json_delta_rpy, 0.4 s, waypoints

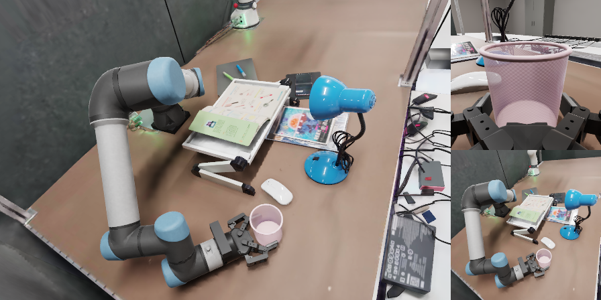R 630 -331 31, 60 78 -16, 79 -61 -1, 85. Camera 796 -599 729, -45 52 -72, 86 47 -20

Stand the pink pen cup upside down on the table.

{"arm": {"position": {"x": 0.7, "y": 0.8, "z": 3.8}, "rotation": {"roll": -0.1, "pitch": -0.1, "yaw": 0.0}}}
